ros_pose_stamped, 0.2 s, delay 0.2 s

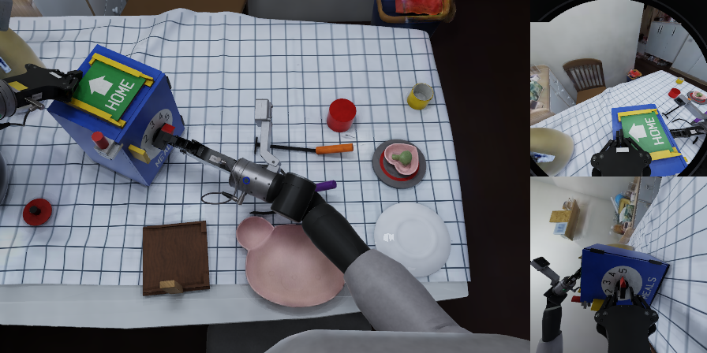R 488 244 112, 45 89 -5, 15 -13 -98, 25. L 556 390 232, 67 -41 -62, -52 -86 0, 0. Camera 116 73 856, 37 -1 -93, -1 -100 0
right_pose: {position: {x: 0.4882, y: 0.2438, z: 0.1119}, orientation: {x: -0.718, y: 0.101, z: -0.223, w: 0.652}}
right_gripper: {position: 0.0247}
left_pose: {position: {x: 0.5556, y: 0.3902, z: 0.2323}, orientation: {x: 0.866, y: -0.241, z: 0.421, w: 0.118}}
left_gripper: {position: 0.0000}

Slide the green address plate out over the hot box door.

right_pose: {position: {x: 0.4916, y: 0.2538, z: 0.1112}, orientation: {x: -0.723, y: 0.094, z: -0.224, w: 0.647}}
right_gripper: {position: 0.0221}
left_pose: {position: {x: 0.5403, y: 0.3590, z: 0.2326}, orientation: {x: 0.866, y: -0.241, z: 0.422, w: 0.119}}
